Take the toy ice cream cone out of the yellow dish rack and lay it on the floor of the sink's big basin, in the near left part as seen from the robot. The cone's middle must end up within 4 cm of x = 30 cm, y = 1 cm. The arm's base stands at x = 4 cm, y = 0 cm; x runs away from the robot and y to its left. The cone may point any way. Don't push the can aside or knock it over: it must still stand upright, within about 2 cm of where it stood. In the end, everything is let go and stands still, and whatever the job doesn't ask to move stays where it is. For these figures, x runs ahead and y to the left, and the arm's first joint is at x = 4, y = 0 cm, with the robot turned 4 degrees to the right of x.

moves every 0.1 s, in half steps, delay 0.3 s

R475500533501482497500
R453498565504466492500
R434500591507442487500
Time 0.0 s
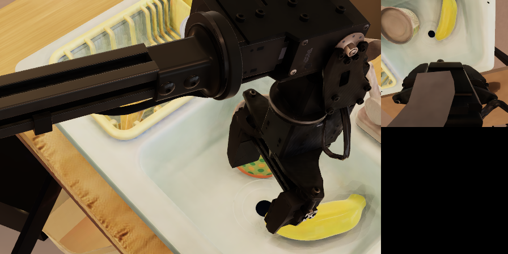C555 R512607309486599492459502591052

R428498600509426482500
R428502600509420482500
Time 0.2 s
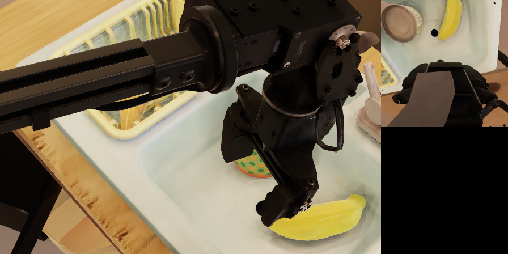C555 R509607313486599491452501588052

R428504600511420482500
R429514597509426482500
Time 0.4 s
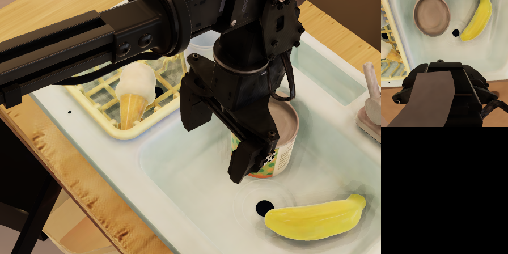C555 R502608322492599492435501576052

R433524594508436485500
R454534569504460492500
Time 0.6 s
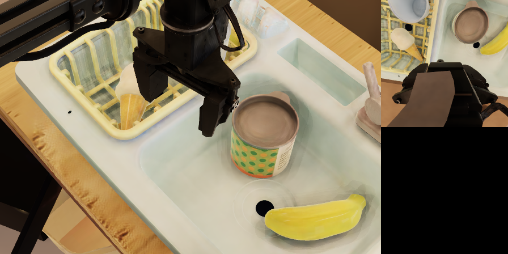C555 R495608332499600494416503554052

R474542546501480496500
R492526521501492496500
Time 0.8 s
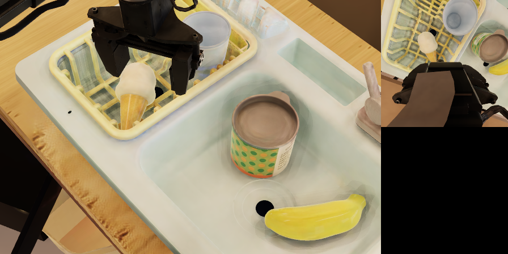C555 R488609341506600499406506533052

R498510507
hold
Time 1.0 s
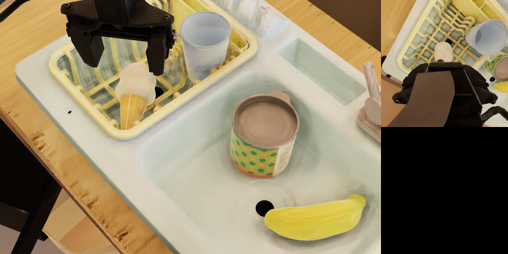C555 R483613347508600501403508521052

R503500503
R505500503
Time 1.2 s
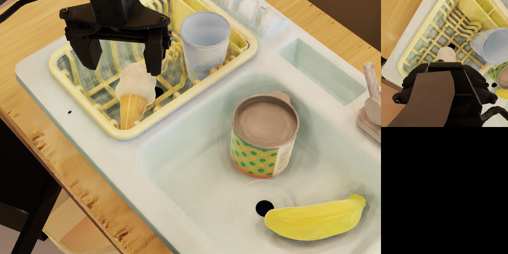C555 R483615348509600501402508518052

R505500503
hold
hold
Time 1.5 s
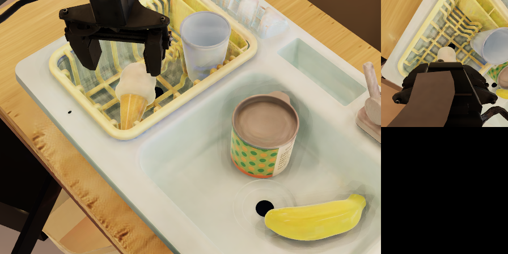C555 R483615348509600501402508518052

hold
hold
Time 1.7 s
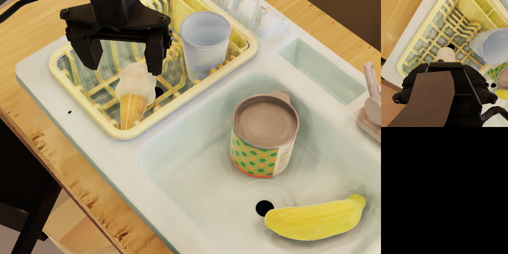C555 R483615349509600501402509518052

R508524500
R514550498
R513560494
R513554494
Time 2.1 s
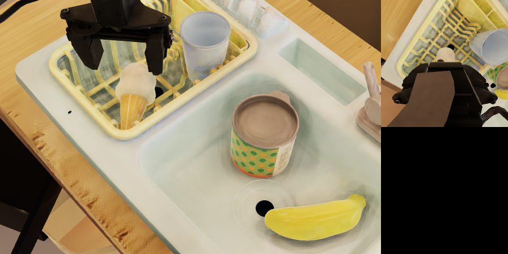C555 R483616349510599502402509518052

R509538495
R507526496
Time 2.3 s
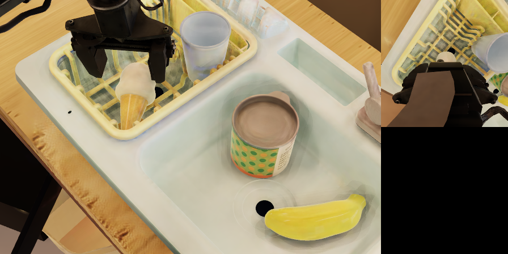C555 R484621350510599503402509518052

R507514496498502501475
R505508496498500501475
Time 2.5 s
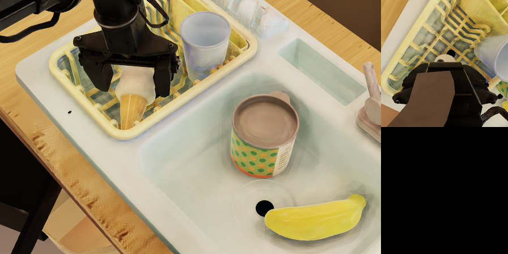C555 R484626349510599502402509518052

R503502497500500500485
R503502497500502500487
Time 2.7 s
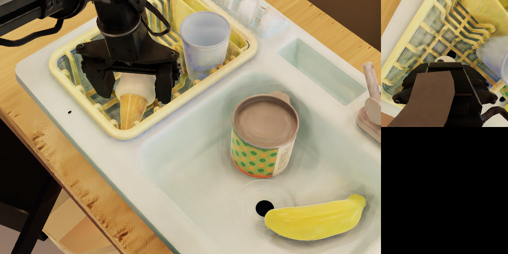C555 R485628349510599502402509518047

R503502497500502500487
R505502496500502500487
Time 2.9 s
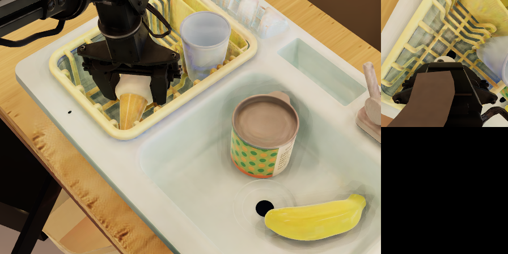C555 R485628349510600502402509518041

R503502497
R503502497
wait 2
R505482503
R508464506
R509436510
R507416515
R500418515
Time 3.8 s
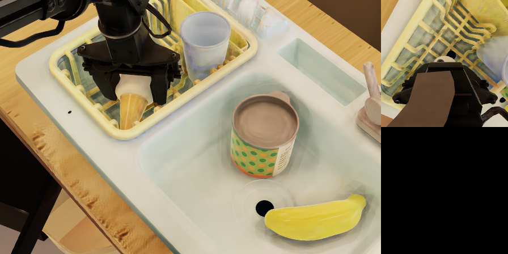C555 R485628349510600501402509518040

R494424508
R491452505
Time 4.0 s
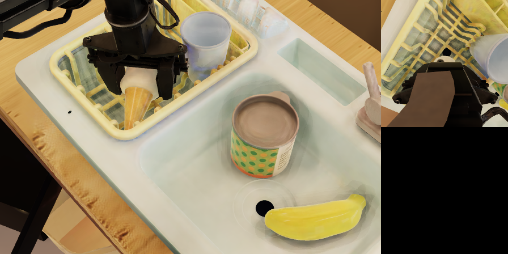C555 R487623349509600498402509519040

R492474507
R492488502
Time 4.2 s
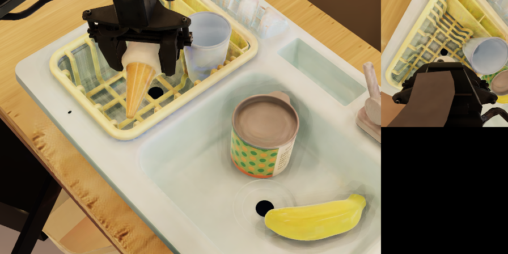C555 R487616350509600499402509519040

R492488502
R492488502
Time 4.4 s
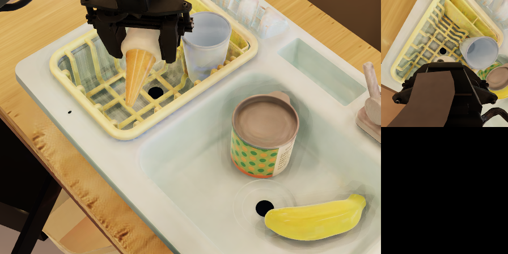C555 R488613350510600500402510520040

R492488502
R495490504
R494492502
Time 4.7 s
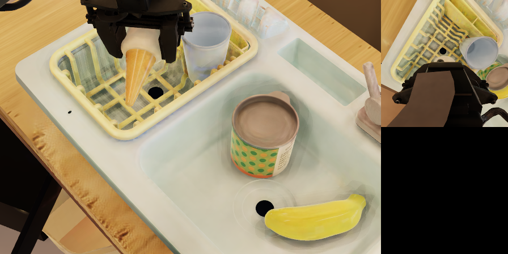C555 R488613350510600500402510520040

R496496501
hold
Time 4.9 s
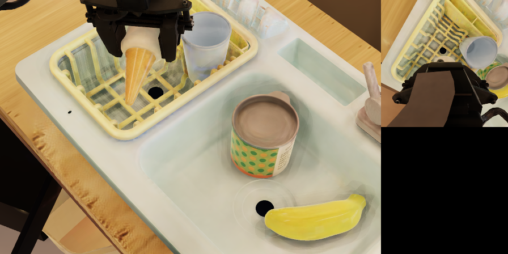C555 R488613350510600500402510519040

hold
hold
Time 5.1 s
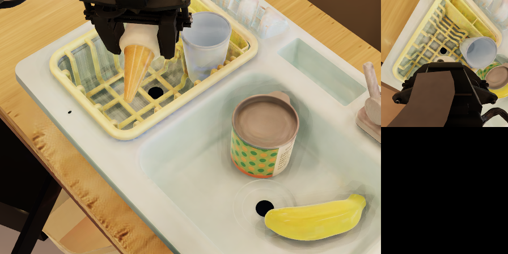C555 R487612351510600500402510519040

R515494468507526502490
R529488437512554505490
R546496425518578505490
R556510430520590504490
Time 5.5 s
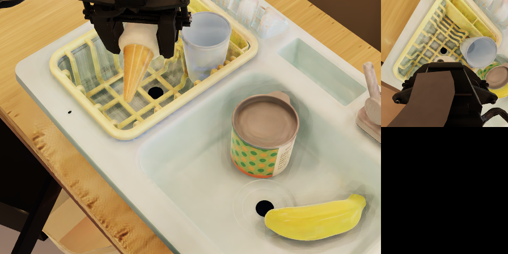C555 R487611350510599501403510520040

R553520435521592506490
R551524436521592506490
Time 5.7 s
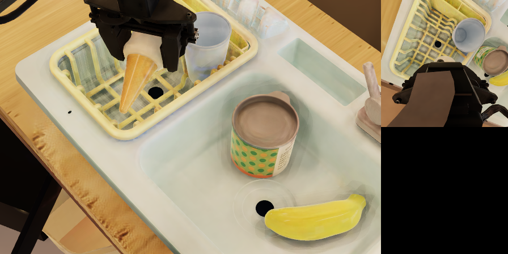C555 R490609344509600503409507541040

R545538436520588504490
R538548434518586505490
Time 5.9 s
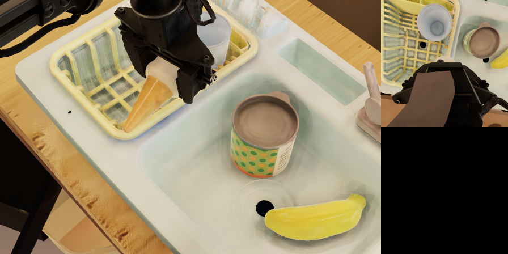C555 R495611338509599507427502568040

R521560452512560505490
R506564473507534502490
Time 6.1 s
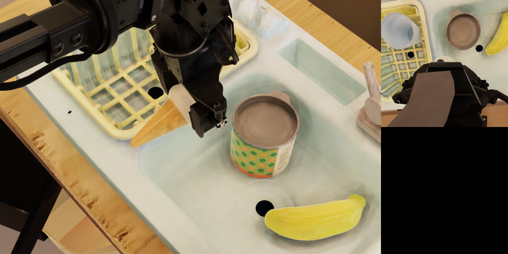C555 R500613332511599511452495588040

R501558489503516503490
R502554493499506504490
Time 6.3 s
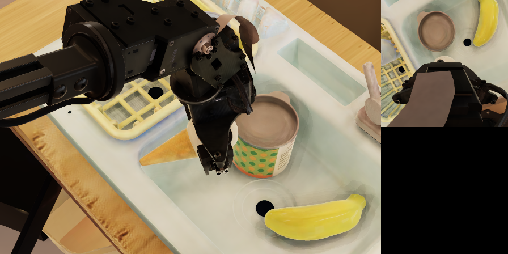C555 R503618327513598514477489597040

R501546496
R501538496
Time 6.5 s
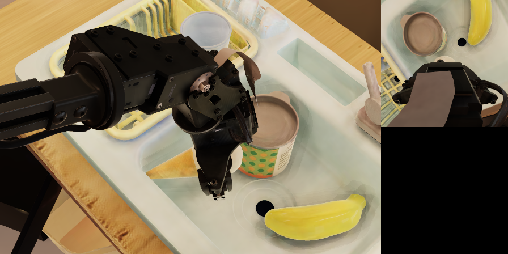C555 R503623325516597516486486598040

R500524494
R498516494
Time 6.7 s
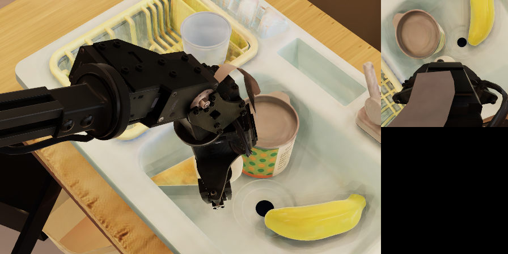C555 R504626325516597517487485598040

R498512494
R498512494
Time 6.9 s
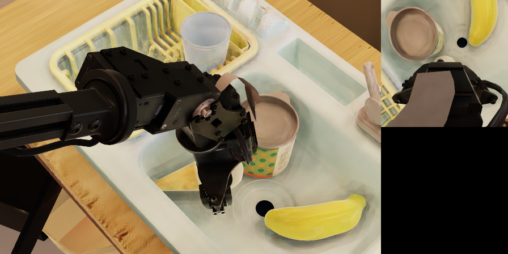C555 R504629326515597517488485598040

R498512494
R498512494
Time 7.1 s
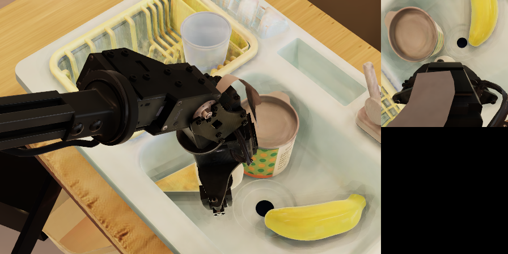C555 R504629326515597517488485598040

R499510496
R499508496
R497506497
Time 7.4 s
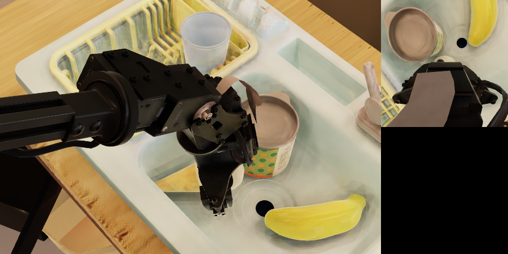C555 R504629325515597517488485598040

R497504499
R497504499
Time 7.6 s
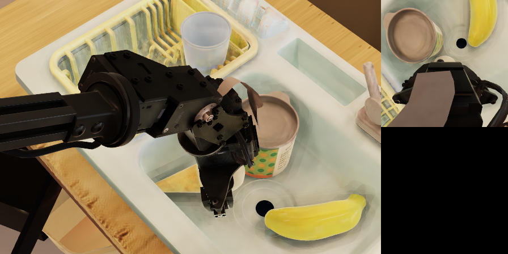C555 R504629325515597517489485598040

R497504499
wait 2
R500500500500500500514
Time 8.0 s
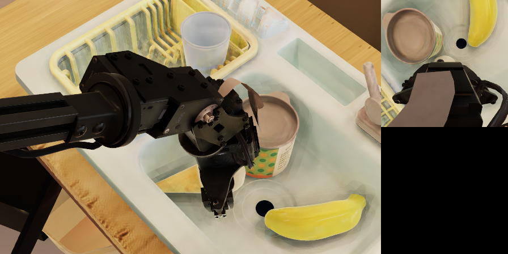C555 R505629325515597517489485598040

R500500500499500498512
R500500500500500500509
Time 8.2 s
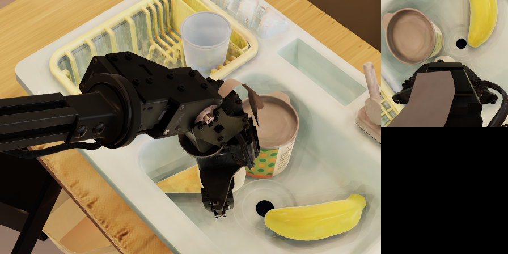C555 R505630325516597517489485598040

R508488506
R506490505
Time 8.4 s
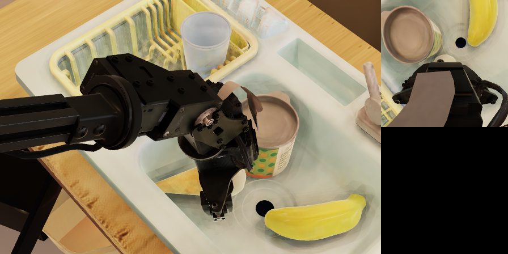C555 R504631325514598516489486598046

R503492503
R503496501
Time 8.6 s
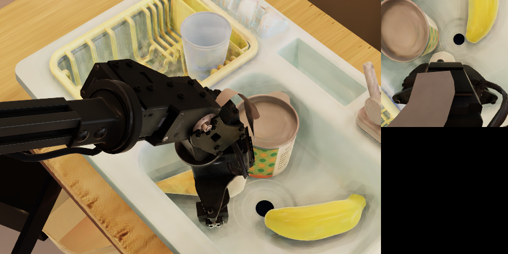C555 R503632324513598515490487599051

R497474499
R491452499
R485424500
R481410500
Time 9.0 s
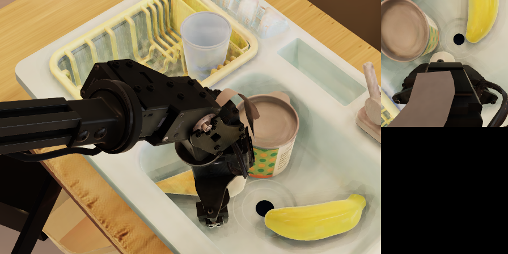C555 R503632324512598514490487599051

R482416501
R485432500
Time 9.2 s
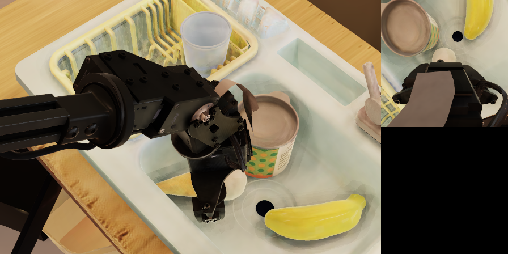C555 R502627323511598514490487599051

R492460500
R498482501
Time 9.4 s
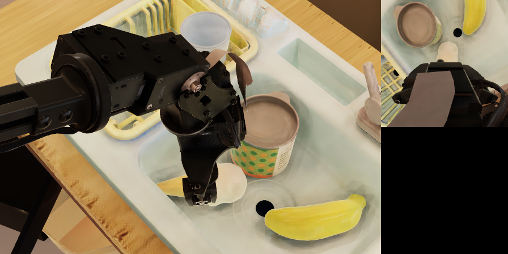C555 R500618323511598514490487599051

R498494501
R498496501
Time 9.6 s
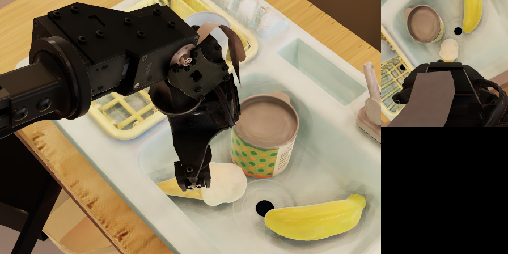C555 R498613323512598515489486598051

hold
hold
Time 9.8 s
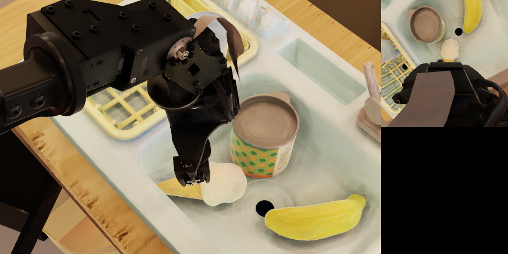C555 R498612324512598515489486598051

hold
hold
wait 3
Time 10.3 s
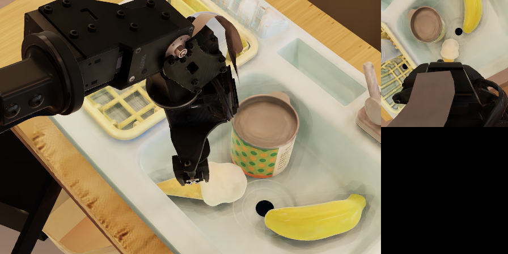C555 R498612324512598515489486598051

hold
hold
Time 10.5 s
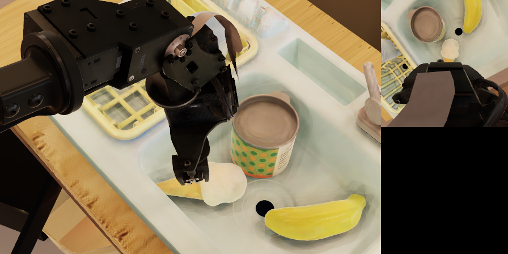C555 R498612324512598515489486598051

hold
hold
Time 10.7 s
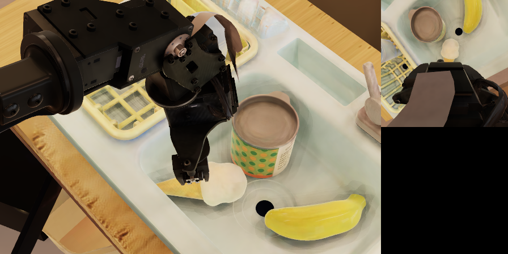C555 R498612324512598515489486598051

hold
hold
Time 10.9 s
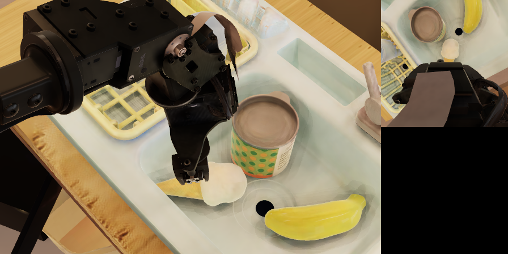C555 R498612324512598515489486598051

hold
hold
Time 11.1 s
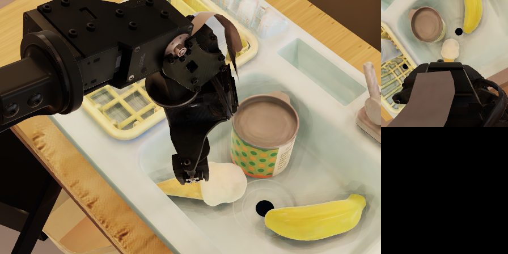C555 R498612324512598515489486598051

hold
hold
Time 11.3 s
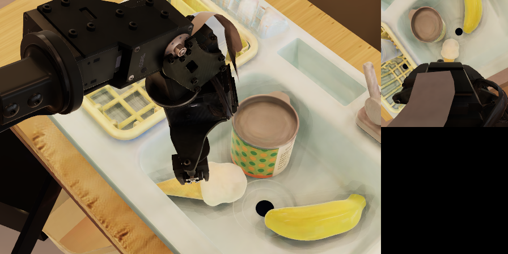C555 R498612324512598515489486598051

done
